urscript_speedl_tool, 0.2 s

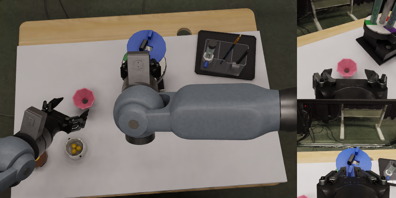R -18 899 419, 0 70 71, 100 -2 2, 18. L -207 1045 335, 30 71 64, 90 0 -43, 82. Camera 1147, 0 95 32, 100 0 0

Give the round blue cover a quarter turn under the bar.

speedl(in_tool([0.006, -0.021, 0.006, -0.20, -0.02, 0.21]), a=5) # right
rq_move(209) # right
speedl(in_tool([0.000, 0.000, 0.000, 0.00, 0.00, 0.00]), a=5) # left
rq_move(52) # left
